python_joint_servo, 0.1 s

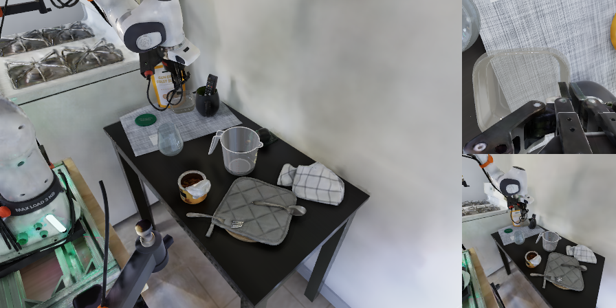R joints 14 3 1 -140 25 154 21, 513 160 188, 16 24 -96, 43 86 29, 2. Camera 86 -670 691, 47 59 -66, 78 -63 -1
arm.servo_j([0.240, 0.051, 0.026, -2.438, 0.433, 2.682, 0.359])
arm.gripper.move(0.002)

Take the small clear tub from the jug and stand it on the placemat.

arm.servo_j([0.260, 0.157, 0.055, -2.361, 0.423, 2.681, 0.268])
arm.gripper.move(0.000)
